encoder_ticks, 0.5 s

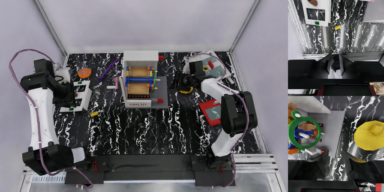R joints 11 100 63 -13 -21 17, 392 -150 96, 52 47 -72, 18 -88 -44, 47. L joints 15 72 84 -83 10 12, 210 345 245, 36 -9 -93, 2 -99 11, 26. Camera -183 11 959, 52 1 -86, 0 -100 -1
2177,3181,2762,1896,1806,2238,47,2213,2870,3001,1106,2167,2181,26

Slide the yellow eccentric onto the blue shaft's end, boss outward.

2176,3232,2885,1752,1888,2492,48,2213,2870,3001,1106,2167,2181,26
